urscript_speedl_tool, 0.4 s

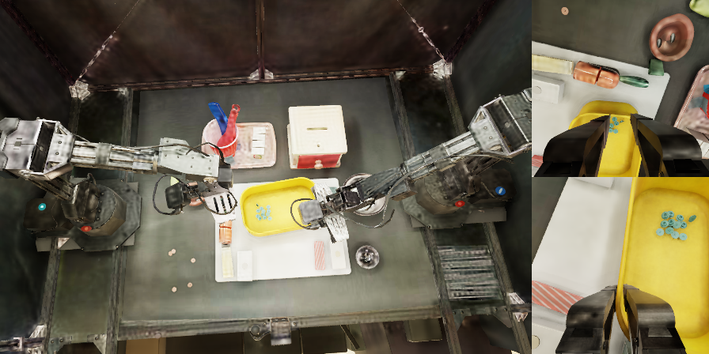R 105 925 220, -53 83 -16, -32 -2 95, 5. L -105 841 260, -2 100 1, -28 -1 96, 21. Camera 976, -1 93 36, 100 1 0

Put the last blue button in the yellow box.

speedl(in_tool([0.000, 0.000, 0.000, 0.00, 0.00, 0.00]), a=5) # right
rq_move(255) # right
speedl(in_tool([0.015, 0.006, -0.006, 0.00, 0.00, 0.00]), a=5) # left
rq_move(159) # left
